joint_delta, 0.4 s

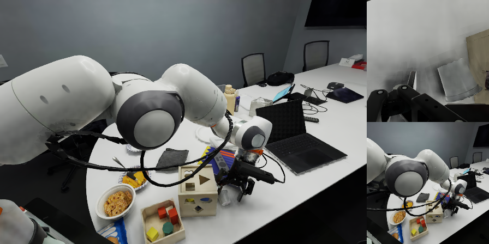R joints -38 69 2 -64 -9 101 -56, 458 -381 32, -51 21 -84, -26 89 38, 88. Camera 23 -415 646, 77 38 -51, 42 -91 -5

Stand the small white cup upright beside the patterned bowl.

R501494496484498517510499
